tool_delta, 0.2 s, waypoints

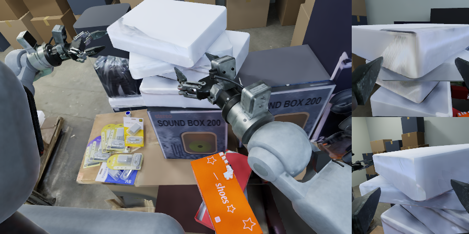R -16 338 467, -46 -5 89, 89 0 46, 88. L -274 338 641, 99 -11 10, 10 0 -100, 88. Camera 921, -12 75 65, 99 16 0

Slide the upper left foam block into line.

R497509518500504500500 L498496522
